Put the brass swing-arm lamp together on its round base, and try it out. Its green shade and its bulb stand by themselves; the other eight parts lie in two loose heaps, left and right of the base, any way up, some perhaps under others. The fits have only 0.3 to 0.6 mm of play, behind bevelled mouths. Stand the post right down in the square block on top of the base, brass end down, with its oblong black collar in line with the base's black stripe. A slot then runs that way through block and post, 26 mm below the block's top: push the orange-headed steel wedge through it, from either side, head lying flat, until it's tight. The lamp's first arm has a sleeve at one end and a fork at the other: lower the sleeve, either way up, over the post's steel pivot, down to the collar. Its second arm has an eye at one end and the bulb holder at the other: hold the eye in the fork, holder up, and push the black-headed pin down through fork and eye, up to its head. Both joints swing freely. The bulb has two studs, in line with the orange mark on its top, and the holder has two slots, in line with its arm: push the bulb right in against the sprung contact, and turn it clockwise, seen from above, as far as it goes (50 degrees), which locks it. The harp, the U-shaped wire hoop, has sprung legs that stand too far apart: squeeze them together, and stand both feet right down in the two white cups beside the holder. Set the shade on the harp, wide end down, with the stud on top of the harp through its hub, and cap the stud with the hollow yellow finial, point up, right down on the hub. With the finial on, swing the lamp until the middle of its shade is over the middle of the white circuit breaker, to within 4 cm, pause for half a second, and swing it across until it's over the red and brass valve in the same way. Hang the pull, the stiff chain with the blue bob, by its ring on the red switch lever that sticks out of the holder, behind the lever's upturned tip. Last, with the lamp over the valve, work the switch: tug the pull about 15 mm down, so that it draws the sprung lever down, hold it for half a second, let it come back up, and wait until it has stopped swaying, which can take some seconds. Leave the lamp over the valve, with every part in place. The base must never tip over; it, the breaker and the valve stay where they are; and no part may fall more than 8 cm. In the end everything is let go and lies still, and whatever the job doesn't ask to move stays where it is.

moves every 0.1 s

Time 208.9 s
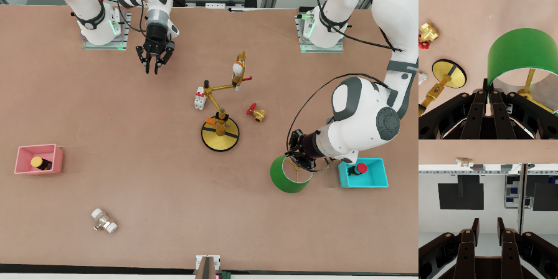C570 R450705388493512401600500493029e400591462 L568711314469594510534520408005e623607416

L488415551499509499495
L487418554498511499495
L486423555498512499495
L485427556498514499495
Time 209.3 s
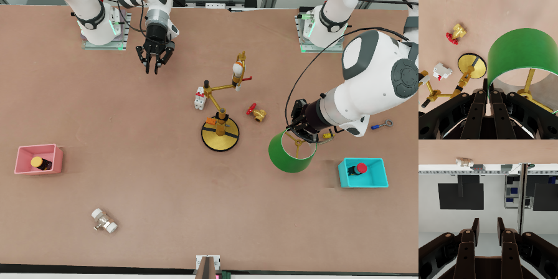C570 R450705388493512401600500493029e400591462 L563685327471595512524519405005e625597430

L483430557498515499495
L482432559497517499495
L481434559497519500495
L479436561497521500495
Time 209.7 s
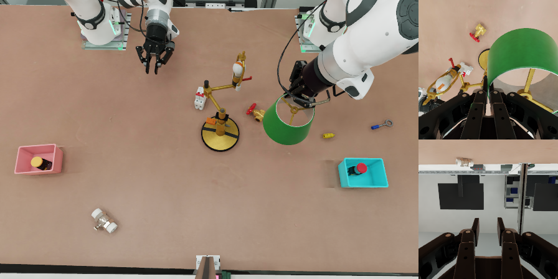C570 R450705388493512401600500493029e400591462 L557664344474595515510518402005e626591442

L478438562497523500495
L475442564497526501495
L473445565497528501495
L470452568497532502495
